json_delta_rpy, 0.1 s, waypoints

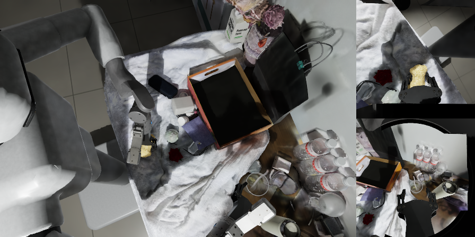R 470 -325 224, 80 22 -56, 28 -96 2, 72. L 208 -19 41, -19 -29 -94, -83 56 0, 51. Camera 267 -220 969, 11 27 -96, 92 -39 0

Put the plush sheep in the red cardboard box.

{"left": {"position": {"x": 2.8, "y": 1.1, "z": 18.4}, "rotation": {"roll": 0.2, "pitch": 0.1, "yaw": 0.2}, "grip": 0.14}}
